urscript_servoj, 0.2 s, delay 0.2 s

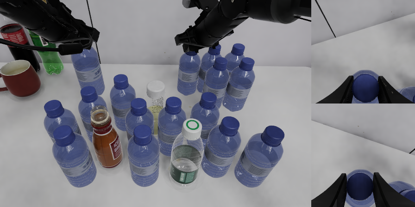R joints 21 125 -104 0 33 -3, 548 -108 158, 62 25 -74, 36 -93 -1, 29. L joints -21 99 -80 1 32 1, 457 151 215, 64 -23 -74, -35 -94 -1, 29. Camera 34 -16 440, 72 0 -70, 1 -100 1
servoj([0.3730, 2.1760, -1.8168, 0.0031, 0.5674, -0.0436]) # right
rq_move(180) # right
servoj([-0.3634, 1.7223, -1.3996, 0.0149, 0.5664, 0.0088]) # left
rq_move(181) # left

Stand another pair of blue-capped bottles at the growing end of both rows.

servoj([0.3736, 2.1722, -1.8250, 0.0012, 0.5789, -0.0421]) # right
rq_move(119) # right
servoj([-0.3661, 1.7236, -1.3996, 0.0149, 0.5631, 0.0088]) # left
rq_move(229) # left
